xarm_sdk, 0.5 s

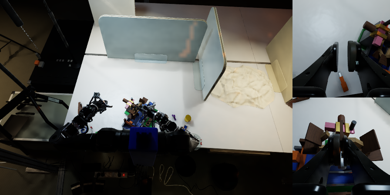R 312 40 201, 55 77 -33, 84 -51 20, 5. L 320 271 237, 67 -19 -72, -9 -98 17, 15. Camera -200 -13 1278, 48 1 -88, 4 -100 1
right.set_servo_cartesian([312.3, 40.2, 200.8, 148.2, -67.4, 88.5])
right.set_gripper_position(50)
left.set_servo_cartesian([319.8, 271.3, 236.9, 166.7, -42.3, 3.5])
left.set_gripper_position(148)

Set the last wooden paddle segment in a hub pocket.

right.set_servo_cartesian([314.4, 44.6, 203.2, 147.3, -67.5, 89.2])
right.set_gripper_position(0)
left.set_servo_cartesian([319.8, 271.3, 236.8, 166.7, -42.3, 3.6])
left.set_gripper_position(140)
